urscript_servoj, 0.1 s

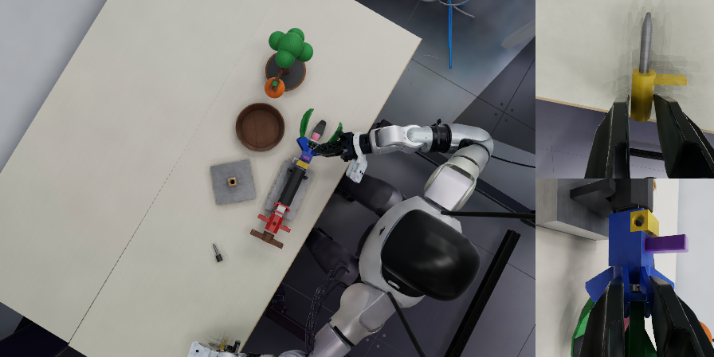R joints 8 -51 11 -38 -35 -3 27, 241 -93 86, 68 59 -44, 49 8 87, 16. L joints -41 88 -52 48 -55 62 -46, 147 462 27, 0 4 -100, 27 -96 -4, 14. Camera 293 65 1083, 2 -3 -100, -83 -56 0
servoj([0.1399, -0.8832, 0.1884, -0.6594, -0.6022, -0.0578, 0.4693]) # right
rq_move(203) # right
servoj([-0.7126, 1.5322, -0.9086, 0.8397, -0.9675, 1.0843, -0.8032]) # left
rq_move(212) # left

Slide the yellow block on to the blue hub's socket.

rq_move(250) # right
servoj([-0.6515, 1.6889, -0.8263, 0.5303, -1.1064, 1.1180, -0.6788]) # left
rq_move(255) # left
